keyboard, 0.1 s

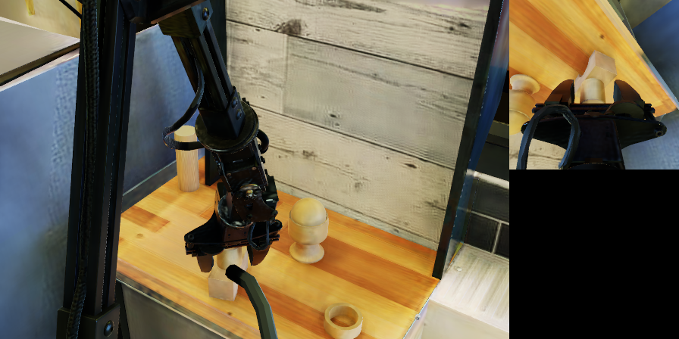R -27 457 531, -11 91 39, -97 -2 -25, 47. Camera 507, 0 55 84, 100 0 0

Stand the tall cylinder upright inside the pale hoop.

> a2 r6 w2 k1 e2
